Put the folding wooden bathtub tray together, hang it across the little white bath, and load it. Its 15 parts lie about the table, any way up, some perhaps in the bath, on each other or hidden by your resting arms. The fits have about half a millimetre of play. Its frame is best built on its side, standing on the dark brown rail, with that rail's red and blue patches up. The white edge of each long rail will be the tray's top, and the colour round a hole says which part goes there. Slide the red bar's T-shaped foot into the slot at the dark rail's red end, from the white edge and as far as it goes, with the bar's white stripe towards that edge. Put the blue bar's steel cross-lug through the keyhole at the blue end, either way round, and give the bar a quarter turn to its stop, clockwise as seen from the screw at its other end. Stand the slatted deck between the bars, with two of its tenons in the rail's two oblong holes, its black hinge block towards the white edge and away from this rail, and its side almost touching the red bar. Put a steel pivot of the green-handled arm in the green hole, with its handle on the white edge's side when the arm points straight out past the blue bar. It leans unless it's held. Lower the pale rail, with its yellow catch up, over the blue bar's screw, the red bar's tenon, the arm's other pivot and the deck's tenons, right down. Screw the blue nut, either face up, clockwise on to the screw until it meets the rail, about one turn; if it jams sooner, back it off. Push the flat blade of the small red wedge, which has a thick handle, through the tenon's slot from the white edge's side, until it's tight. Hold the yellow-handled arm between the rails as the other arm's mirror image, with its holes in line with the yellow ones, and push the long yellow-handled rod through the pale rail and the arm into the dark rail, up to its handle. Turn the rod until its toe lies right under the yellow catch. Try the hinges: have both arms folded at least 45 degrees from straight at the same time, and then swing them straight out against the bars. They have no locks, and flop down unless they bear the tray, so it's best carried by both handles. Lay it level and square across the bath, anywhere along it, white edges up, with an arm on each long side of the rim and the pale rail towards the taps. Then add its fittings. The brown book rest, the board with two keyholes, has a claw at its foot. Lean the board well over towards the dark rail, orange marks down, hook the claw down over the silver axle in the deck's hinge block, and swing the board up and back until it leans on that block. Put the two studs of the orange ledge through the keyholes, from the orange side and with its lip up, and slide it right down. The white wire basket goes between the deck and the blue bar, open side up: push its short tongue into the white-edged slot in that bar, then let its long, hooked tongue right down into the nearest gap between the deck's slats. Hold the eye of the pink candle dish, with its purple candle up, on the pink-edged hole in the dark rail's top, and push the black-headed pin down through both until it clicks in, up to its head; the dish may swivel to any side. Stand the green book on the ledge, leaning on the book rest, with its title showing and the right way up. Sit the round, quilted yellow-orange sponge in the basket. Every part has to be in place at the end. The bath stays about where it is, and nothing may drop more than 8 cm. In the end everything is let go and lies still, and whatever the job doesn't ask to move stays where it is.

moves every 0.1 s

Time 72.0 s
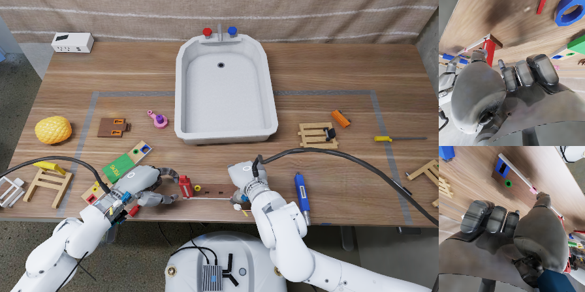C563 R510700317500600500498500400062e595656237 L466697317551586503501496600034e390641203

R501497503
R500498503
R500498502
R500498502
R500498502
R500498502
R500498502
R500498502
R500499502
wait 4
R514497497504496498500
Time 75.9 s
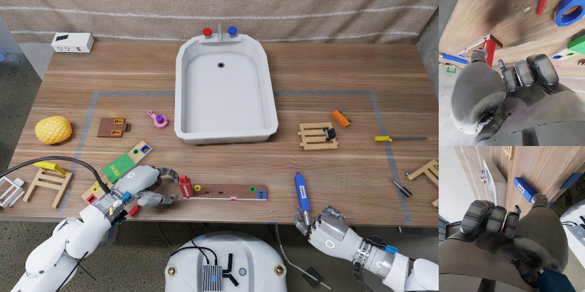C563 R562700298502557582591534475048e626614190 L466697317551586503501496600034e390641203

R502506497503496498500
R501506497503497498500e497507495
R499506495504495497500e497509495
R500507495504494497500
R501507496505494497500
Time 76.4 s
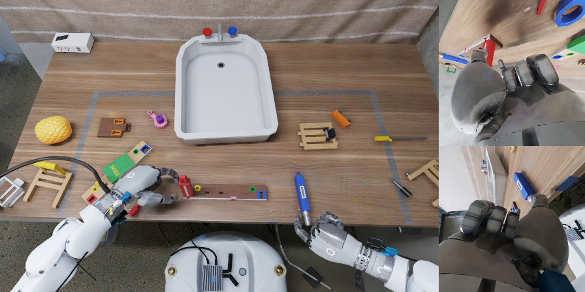C563 R562702296497551586594530486048e625616189 L466697317551586503501496600034e390641203

R501506497503496498500
R500504498
Re498503497
Re498503496
hold
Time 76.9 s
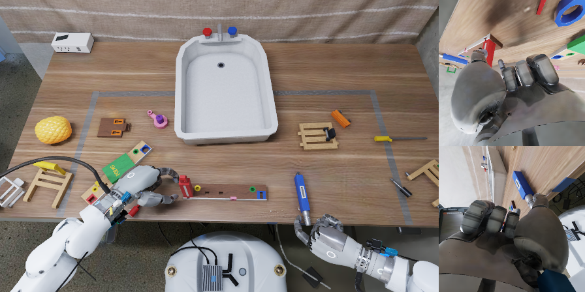C563 R562704295495550586595529488048e625618189 L466697317551586503501496600034e390641203

hold
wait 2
R500497503498506505500
R500494506496512510500
R500493507495515512500
R500493506494514512500
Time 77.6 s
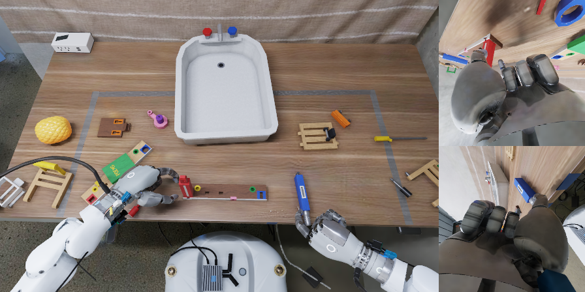C563 R563701298502554584587541472048e623620185 L466697317551586503501496600034e390641203

R500493506494514513500
R500493507495514513500
R499494507495515513500
R499495507494515513500
R499495507494514513500
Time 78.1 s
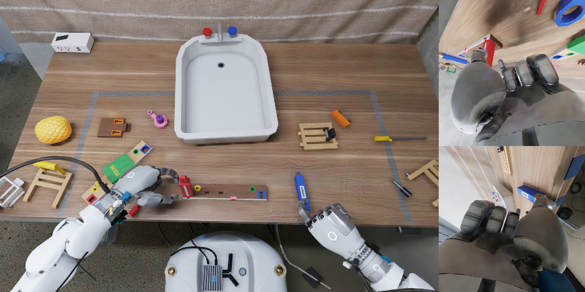C563 R563698301509562578568554450048e619625179 L466697317551586503501496600034e390641203

R499494507495514512500
R499495507495514512500
R499495507495514513500
R499496507495514513500
R499496507494515513500
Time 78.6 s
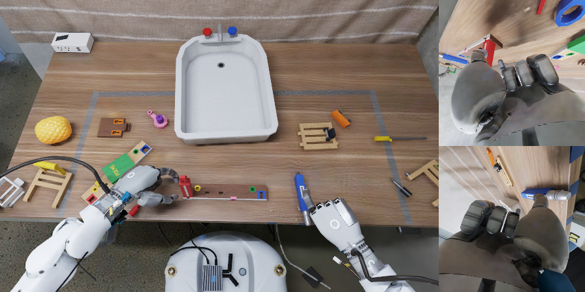C563 R564695305512571570540561431048e613631174 L466697317551586503501496600034e390641203

R498497507494515513500
R498496508495514513500
R498497508495514513500
R499497508495514513500
R498498508495515514500
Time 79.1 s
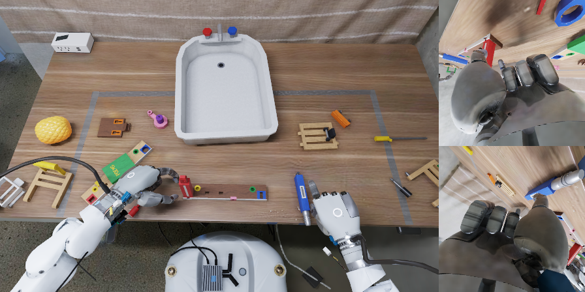C563 R565694309512580559503559419048e603640170 L466697317551586503501496600034e390641203

R498498508495515514500
R497498508495514514500
R497498508495514513500
R498500509495514513500
R497500509495514514500
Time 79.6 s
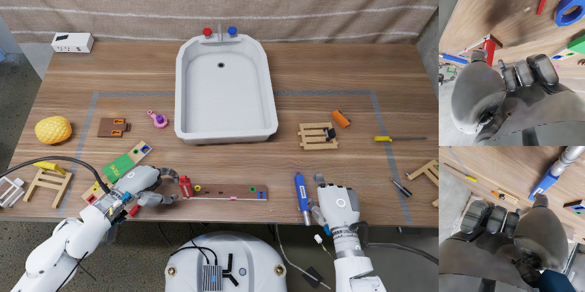C563 R565694313507587549469548418048e590650170 L466697317551586503501496600034e390641203

R497500509495515514500
R497500509495515514500
R496500509495514514500
R497501509495514513500
R497501510495514513500
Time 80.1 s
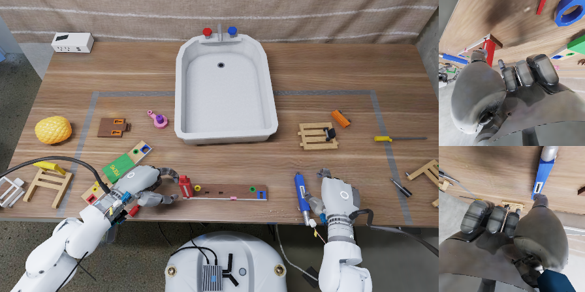C563 R566695317498591540439531427048e576659176 L466697317551586503501496600034e390641203

R496502510495514514500
R497503510495514514500
R497504510495514514500
R497504509495513512500
R496503509496512511500
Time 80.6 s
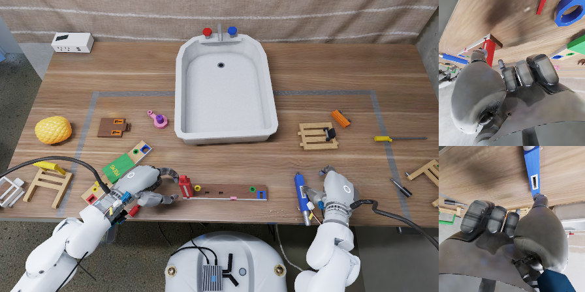C563 R566697320487593535418510443048e561665186 L466697317551586503501496600034e390641203

R496503507497509509500
R496503507497509509500
R498505507496510510500
R496504507496509509500
R498501504498504505500
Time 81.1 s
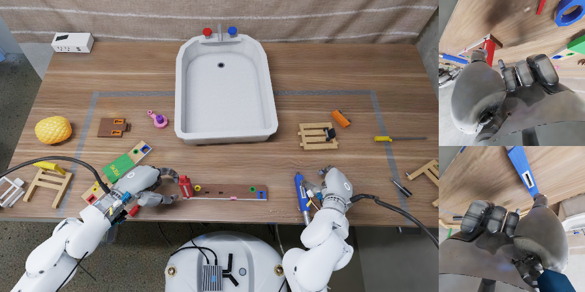C563 R566699323479592533410495456048e553668195 L466697317551586503501496600034e390641203

R498500502
hold
hold
hold
Re506501502 Le500500500
R493508498
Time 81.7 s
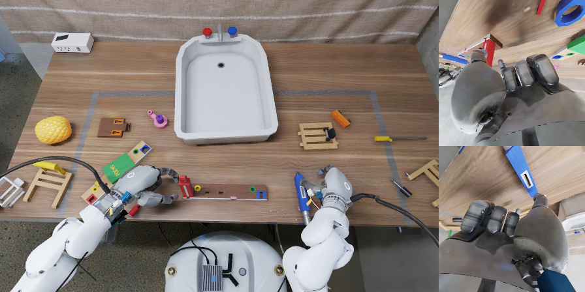C563 R566699323478592533410494457048e553668196 L466697317551586503501496600034e390641203

R487512497
R488511497e498500499 Le500500500
R491510496
R494510497499500500500
R495508497e502500500 Le500500500
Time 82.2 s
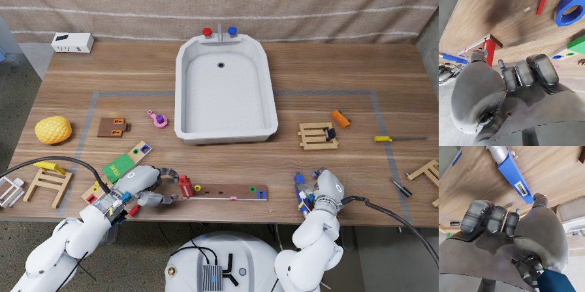C563 R562703323477592533410493457048e552668195 L466697317551586503501496600034e390641203

R496510496
R497509497
R497507497e500500499 Le500500500
R497506497
R498507497
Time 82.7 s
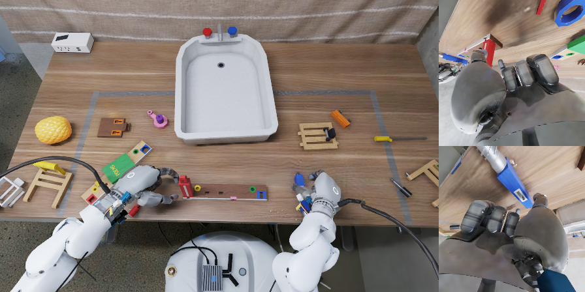C563 R561706322477592533410493457048e553667194 L466697317551586503501496600034e390641203

R499509497
R500510496
R501507497e501500499 Le500500500
R501507497
R501506498
